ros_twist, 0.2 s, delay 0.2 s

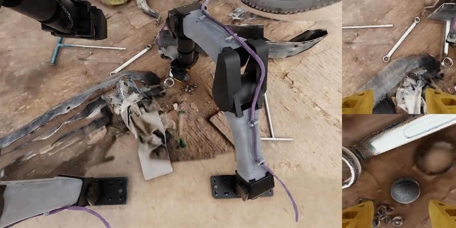R 431 -73 32, -7 -6 -100, 81 -58 -2, 51. L 380 185 294, 52 -7 -85, -12 -99 1, 49. Camera 59 4 584, 33 -3 -94, -3 -100 2

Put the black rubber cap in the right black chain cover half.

right_twist: {linear: {x: 0.002, y: 0.002, z: -0.016}, angular: {x: 0.00, y: 0.00, z: 0.00}}
right_gripper: {position: 0.053}
left_twist: {linear: {x: -0.003, y: 0.005, z: -0.004}, angular: {x: 0.02, y: 0.01, z: 0.02}}
left_gripper: {position: 0.049}
